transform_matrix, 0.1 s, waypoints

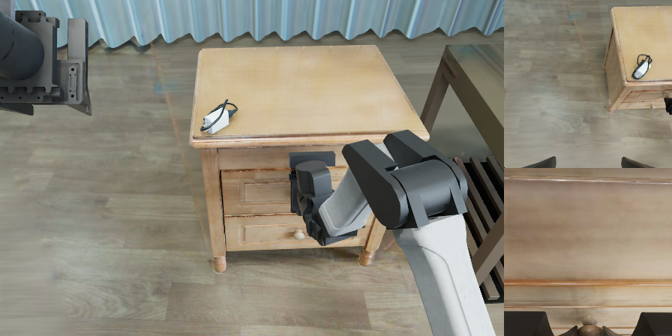R 538 -130 226, 90 -1 -43, -1 -100 2, 25. L 339 253 627, 71 -2 -71, -3 -100 0, 74. Camera -99 13 928, 73 -2 -69, -3 -100 0
right matrix: 0.427 -0.006 0.904 0.538 0.018 -1.000 -0.015 -0.130 0.904 0.022 -0.426 0.226; gripper: 0.025
left matrix: 0.706 -0.026 0.708 0.339 -0.020 -1.000 -0.017 0.253 0.708 -0.003 -0.706 0.627; gripper: 0.074

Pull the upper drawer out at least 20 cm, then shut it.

right matrix: 0.417 0.016 0.909 0.548 0.011 -1.000 0.013 -0.130 0.909 0.005 -0.417 0.227; gripper: 0.000
left matrix: 0.707 -0.026 0.707 0.339 -0.020 -1.000 -0.017 0.253 0.707 -0.002 -0.707 0.627
